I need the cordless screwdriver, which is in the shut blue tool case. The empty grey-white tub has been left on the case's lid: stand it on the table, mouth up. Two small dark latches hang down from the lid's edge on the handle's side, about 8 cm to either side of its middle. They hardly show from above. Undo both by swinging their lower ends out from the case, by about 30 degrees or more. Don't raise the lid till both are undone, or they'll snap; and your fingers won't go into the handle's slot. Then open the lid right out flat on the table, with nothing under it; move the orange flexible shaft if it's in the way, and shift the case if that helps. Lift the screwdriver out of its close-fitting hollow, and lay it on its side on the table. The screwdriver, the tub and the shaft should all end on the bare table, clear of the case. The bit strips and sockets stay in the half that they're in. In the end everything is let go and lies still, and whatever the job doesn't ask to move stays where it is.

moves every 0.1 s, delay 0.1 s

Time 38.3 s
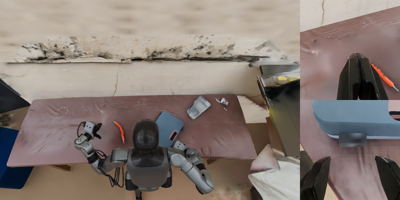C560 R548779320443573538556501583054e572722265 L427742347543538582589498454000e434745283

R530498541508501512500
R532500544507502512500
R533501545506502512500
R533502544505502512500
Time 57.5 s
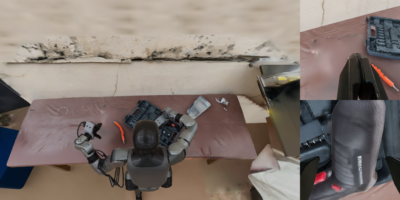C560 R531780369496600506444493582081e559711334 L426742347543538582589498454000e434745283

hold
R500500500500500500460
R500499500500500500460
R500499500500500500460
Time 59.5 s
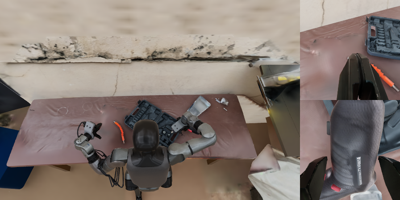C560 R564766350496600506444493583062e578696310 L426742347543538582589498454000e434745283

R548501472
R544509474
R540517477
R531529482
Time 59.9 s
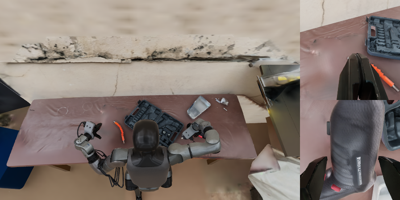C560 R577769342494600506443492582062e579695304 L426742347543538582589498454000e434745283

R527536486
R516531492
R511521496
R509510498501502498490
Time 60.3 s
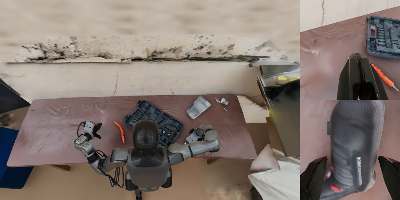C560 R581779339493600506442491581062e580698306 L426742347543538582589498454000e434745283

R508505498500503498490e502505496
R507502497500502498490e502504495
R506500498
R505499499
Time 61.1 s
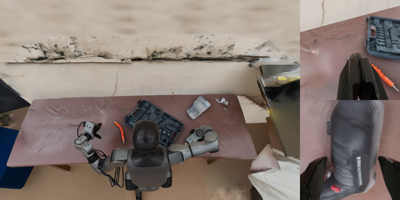C560 R583781338495600506443492582062e580700306 L426742347543538582589498454000e434745283

hold
hold
hold
hold
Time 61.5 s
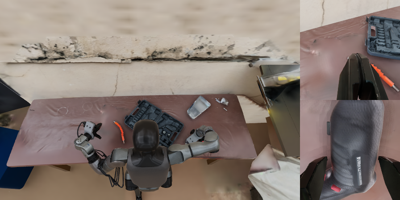C560 R583781338495600506443492582062e580700306 L426742347543538582589498454000e434745283

R500499500500500500521
R500499500500500500521
R499500500500500500518
R498501499
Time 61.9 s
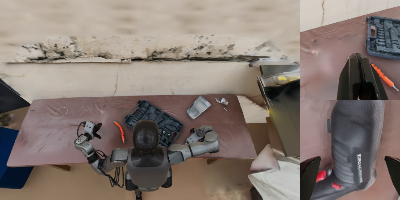C560 R583780338496600507443492582081e580700306 L426742347543538582589498454000e434745283

R498501499
R497501499
hold
hold
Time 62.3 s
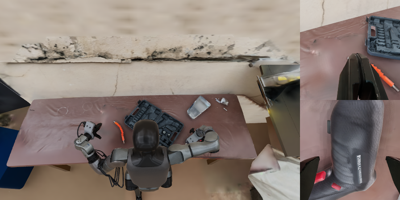C560 R583781338495600507443492582081e580700306 L426742347543538582589498454000e434745283

hold
R500491499
R501481499
R500468499
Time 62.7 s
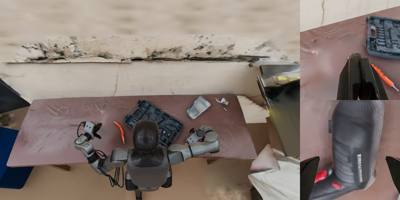C560 R584778338497600506443493582081e580698304 L426742347543538582589498454000e434745283

R497460500
R496455500
R495455499
R495471500
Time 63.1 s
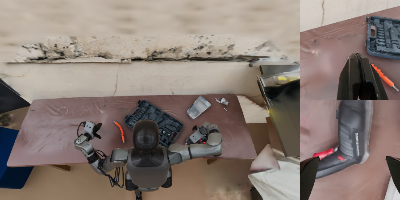C560 R585763337498600506444493582081e579692300 L426742347543538582589498454000e434745283

R495487500
R496497501
R498498502
R498498502
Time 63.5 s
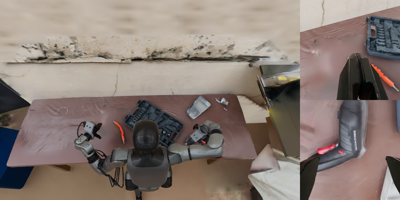C560 R584760337496600506443493582081e579690298 L426742347543538582589498454000e434745283

R498498503
R499498502
hold
hold
hold
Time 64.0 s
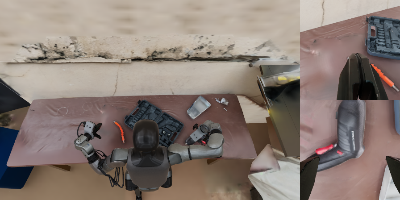C560 R584760337496600506443492582081e579690298 L426742347543538582589498454000e434745283

hold
hold
hold
hold
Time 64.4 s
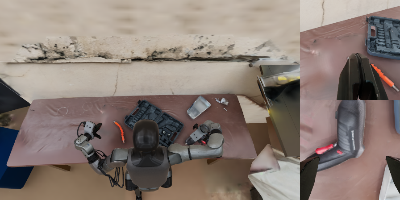C560 R584759338496600506443492582081e579690298 L426742347543538582589498454000e434745283

hold
hold
hold
hold
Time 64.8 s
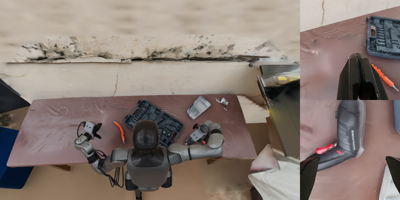C560 R584759338496600506443492582081e579690298 L426742347543538582589498454000e434745283

hold
hold
hold
hold
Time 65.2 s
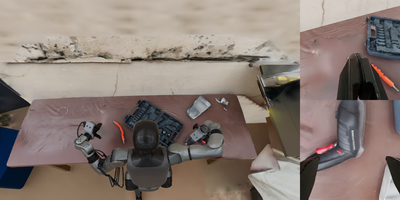C560 R584759338496600506443492582081e579690298 L426742347543538582589498454000e434745283

done
